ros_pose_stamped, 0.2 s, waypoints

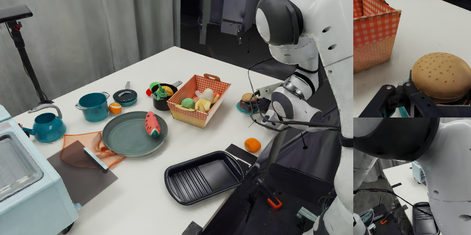R 373 -544 33, 78 -53 -34, -56 -83 0, 62. Camera 182 399 642, 41 -68 -61, -86 -51 0
pose: {position: {x: 0.3730, y: -0.5437, z: 0.0332}, orientation: {x: 0.783, y: -0.241, z: 0.548, w: 0.170}}
gripper: {position: 0.0620}

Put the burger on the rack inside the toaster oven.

pose: {position: {x: 0.3721, y: -0.5418, z: 0.0349}, orientation: {x: 0.783, y: -0.240, z: 0.548, w: 0.170}}
gripper: {position: 0.0215}
